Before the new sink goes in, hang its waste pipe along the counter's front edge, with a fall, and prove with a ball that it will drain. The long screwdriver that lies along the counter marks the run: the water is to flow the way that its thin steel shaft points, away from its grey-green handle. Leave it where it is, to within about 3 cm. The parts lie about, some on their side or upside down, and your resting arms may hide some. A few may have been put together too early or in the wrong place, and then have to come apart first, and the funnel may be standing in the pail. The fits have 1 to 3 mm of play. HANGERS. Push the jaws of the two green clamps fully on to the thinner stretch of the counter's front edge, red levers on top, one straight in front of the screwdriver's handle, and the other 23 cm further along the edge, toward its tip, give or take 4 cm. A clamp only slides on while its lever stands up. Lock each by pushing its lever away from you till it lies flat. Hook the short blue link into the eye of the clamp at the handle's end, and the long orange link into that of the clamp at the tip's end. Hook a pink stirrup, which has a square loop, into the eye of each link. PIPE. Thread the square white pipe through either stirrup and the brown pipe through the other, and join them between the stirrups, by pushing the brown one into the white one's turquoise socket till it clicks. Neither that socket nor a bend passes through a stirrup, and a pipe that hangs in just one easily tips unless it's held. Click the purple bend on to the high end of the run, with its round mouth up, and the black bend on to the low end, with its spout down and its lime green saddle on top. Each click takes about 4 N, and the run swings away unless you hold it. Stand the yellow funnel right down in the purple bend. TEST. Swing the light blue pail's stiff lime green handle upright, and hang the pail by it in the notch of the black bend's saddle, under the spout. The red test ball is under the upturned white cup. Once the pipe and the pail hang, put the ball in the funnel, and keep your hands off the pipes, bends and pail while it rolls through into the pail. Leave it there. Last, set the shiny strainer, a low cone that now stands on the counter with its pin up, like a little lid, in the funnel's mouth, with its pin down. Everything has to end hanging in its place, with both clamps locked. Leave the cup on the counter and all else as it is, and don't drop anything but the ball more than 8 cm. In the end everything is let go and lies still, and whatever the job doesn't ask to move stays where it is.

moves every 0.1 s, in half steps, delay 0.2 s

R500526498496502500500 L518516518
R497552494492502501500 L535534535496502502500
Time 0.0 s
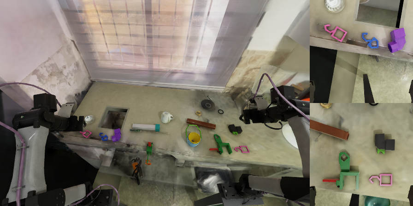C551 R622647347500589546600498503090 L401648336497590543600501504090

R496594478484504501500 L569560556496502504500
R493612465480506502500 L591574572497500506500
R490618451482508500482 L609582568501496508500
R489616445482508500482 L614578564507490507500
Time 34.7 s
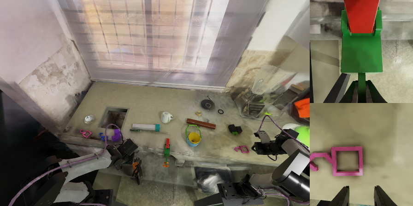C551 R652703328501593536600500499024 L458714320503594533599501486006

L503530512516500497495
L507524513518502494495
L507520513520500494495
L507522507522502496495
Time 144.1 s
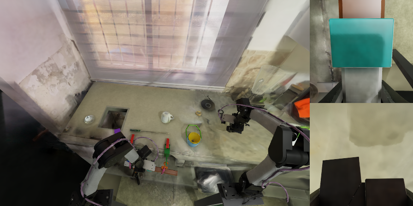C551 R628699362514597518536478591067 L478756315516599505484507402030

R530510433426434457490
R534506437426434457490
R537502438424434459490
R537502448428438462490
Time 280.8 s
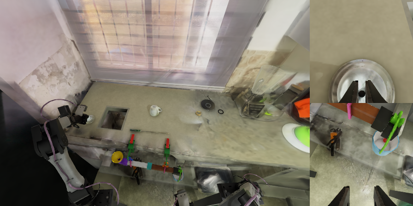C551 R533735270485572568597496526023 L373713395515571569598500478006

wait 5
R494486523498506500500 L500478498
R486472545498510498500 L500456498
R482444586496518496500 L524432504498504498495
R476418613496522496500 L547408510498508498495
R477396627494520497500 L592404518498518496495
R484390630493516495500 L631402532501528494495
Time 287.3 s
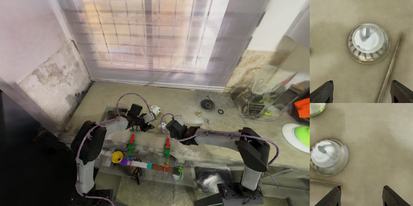C551 R532696362495570571600498509040 L495702371567568531533510406059

R430520526502472504500 L458354462613520462515
R452520524502480504500 L455346450617518463505
R473512514500488504500 L456342440614516468500
R481500510501492506500 L460344435608514472500
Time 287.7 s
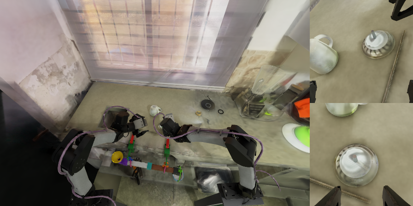C551 R519700366483570569597498526040 L483694364576541550532543416089

R487494509503496506500 L473358444592512478500
R489492509503496506500 L483374449577512483500
R491494507503498506500 L495394466559510487500
R491496507 L502412478545510488500
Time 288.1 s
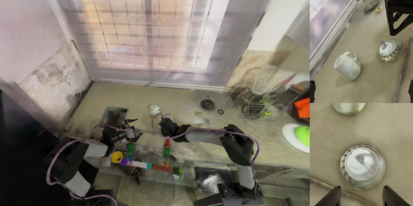C551 R518701367482570569596498528040 L476684357580517558534567434089

R492496505 L505428484533510491500
R494498503 L505440486525508492500
L503448486521508492500
L503450486521508492500
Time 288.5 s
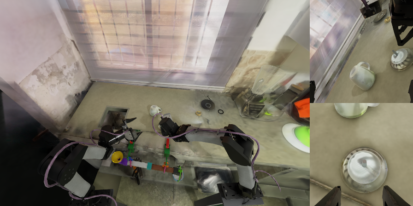C551 R517700367480569569596500528040 L476679356581510558534573440089

L503456486520506494500
L503468490514504497500
L501482494508502497500
L502496498
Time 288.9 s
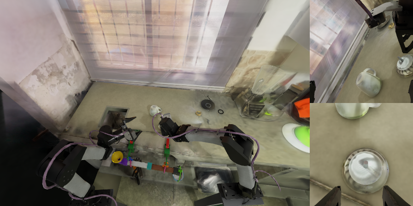C551 R517700367479569569596500529040 L476674355582504557535576445089

L500504500
L500508500
L500510502
L500508502
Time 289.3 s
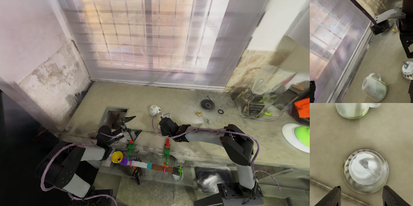C551 R517700367479569569596500529040 L476671355583500556535578448089

L500508502
L500508502
L500508502
L500508502
L500506502
L500504502
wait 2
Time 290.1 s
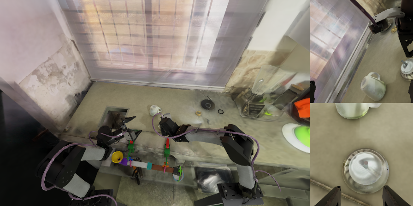C551 R517700367479569569596500529040 L476672355583501556535577447089

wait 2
R501516512500500498512
R500532526500500498512
R501546536500500498506
R500550542
R493536537
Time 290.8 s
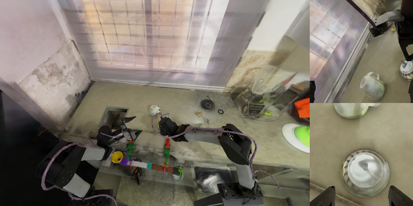C551 R517705370481570569596499528051 L476672355583501556535577446089

R485522533
R482512528504496504500
R482512528504496504500
R488508517
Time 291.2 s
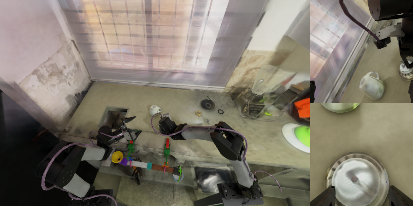C551 R517711375482571568596498527051 L476672355583502556535577446089

R493506511
R498504504
R498502502
hold
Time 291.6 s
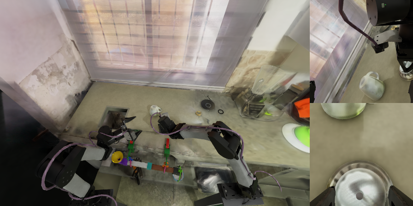C551 R515712377481570569596498528051 L476672355583502556535577446089

hold
hold
hold
hold
hold
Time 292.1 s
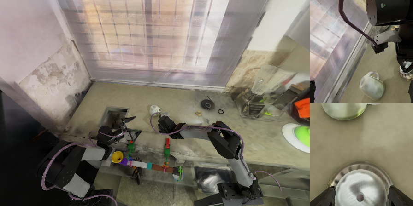C551 R515712377480569569596499529051 L476672355583502556535577446089

hold
hold
R502504500498500500460
R502504500498500500460
R504506496498500498468
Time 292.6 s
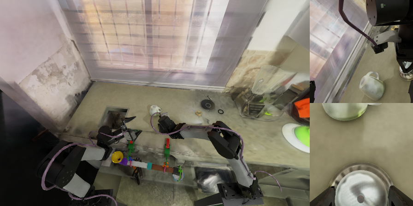C551 R515711378479569570596499529033 L476672355583502556535577446089

R509514491495500494488
R509512493495500494494
R507510493496500496495
R507510493496500496495
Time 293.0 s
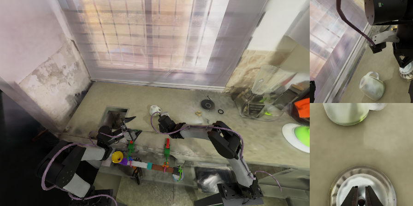C551 R514711378479568570596500529007 L476672355583501556535577446089

R507510493
R507510493
R507510493
R507510493
R507510493
R505508493
R505508493
R505508493
R506508495
R506508495
R506508495
R506508495
R506508495
R506484495
R506460495
R497428494493502509495
R484396497488504523495
R458384504478506550495
R433374512473510575495
R415368518468512591495
